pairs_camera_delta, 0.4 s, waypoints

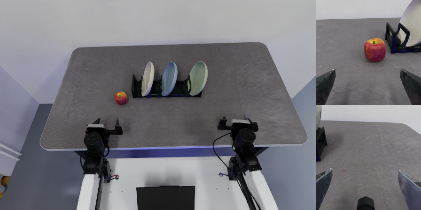R 364 51 887, 14 -70 70, 99 9 -11, 85. L -239 73 905, 5 -68 73, 100 3 -4, 85. Camera 904, -3 -54 -84

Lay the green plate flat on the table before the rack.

L: position x=+30 y=-11 z=+1 rotation rx=+0.0 ry=+0.9 rz=+0.7 grip=-53
